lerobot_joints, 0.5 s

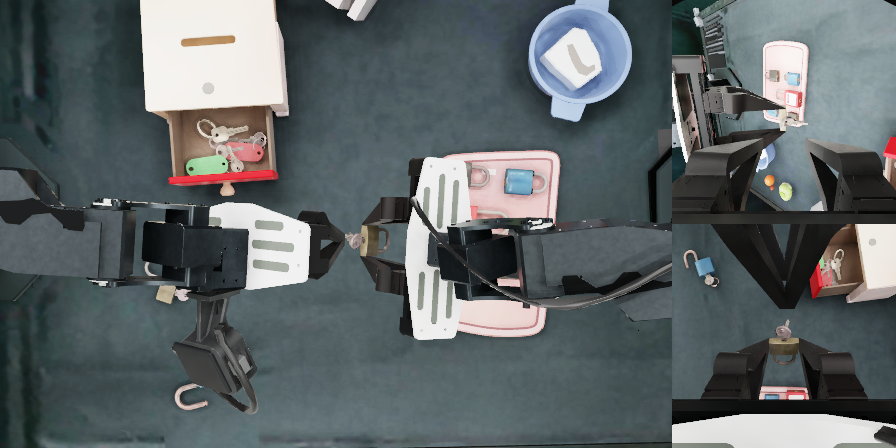R joints 4 -2 11 -6 51 -167, -33 -17 198, 3 50 -87, 100 -7 0, 29. L joints -4 -11 16 1 46 89, -30 35 241, -4 -64 -76, 5 76 -65, 38. Camera -2 16 869, -2 0 -100, -1 -100 0
{"right_j1.pos": 4.0, "right_j2.pos": -1.5, "right_j3.pos": 10.9, "right_j4.pos": -6.0, "right_j5.pos": 51.5, "right_j6.pos": -167.0, "right_grip.pos": 52, "left_j1.pos": -4.3, "left_j2.pos": -11.1, "left_j3.pos": 15.6, "left_j4.pos": 0.8, "left_j5.pos": 45.8, "left_j6.pos": 88.9, "left_grip.pos": 69}

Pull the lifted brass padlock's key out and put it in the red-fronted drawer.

{"right_j1.pos": 4.0, "right_j2.pos": -1.5, "right_j3.pos": 10.9, "right_j4.pos": -6.0, "right_j5.pos": 51.5, "right_j6.pos": -167.0, "right_grip.pos": 0, "left_j1.pos": -4.2, "left_j2.pos": -6.6, "left_j3.pos": 15.7, "left_j4.pos": 0.7, "left_j5.pos": 41.1, "left_j6.pos": 88.9, "left_grip.pos": 39}
